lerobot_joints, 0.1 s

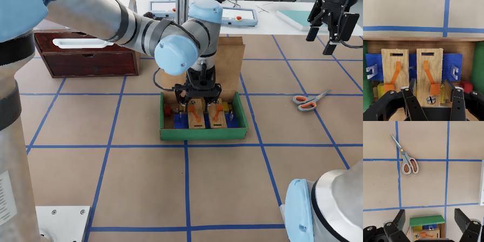R joints 76 -93 102 -92 -92 76, 455 -358 261, -14 0 -99, -99 -2 14, 88. L joints -121 -112 -106 -51 91 146, 420 -37 57, 0 0 -100, -3 100 0, 58. Camera -78 32 577, 65 -3 -76, -2 -100 2
{"right_j1.pos": 76.3, "right_j2.pos": -93.3, "right_j3.pos": 101.6, "right_j4.pos": -92.3, "right_j5.pos": -92.0, "right_j6.pos": 75.6, "right_grip.pos": 100, "left_j1.pos": -121.3, "left_j2.pos": -112.3, "left_j3.pos": -105.9, "left_j4.pos": -51.3, "left_j5.pos": 90.7, "left_j6.pos": 146.4, "left_grip.pos": 67}

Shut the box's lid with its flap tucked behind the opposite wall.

{"right_j1.pos": 78.3, "right_j2.pos": -92.6, "right_j3.pos": 100.9, "right_j4.pos": -92.1, "right_j5.pos": -91.7, "right_j6.pos": 77.6, "right_grip.pos": 100, "left_j1.pos": -119.1, "left_j2.pos": -105.3, "left_j3.pos": -105.4, "left_j4.pos": -58.9, "left_j5.pos": 90.7, "left_j6.pos": 148.6, "left_grip.pos": 74}
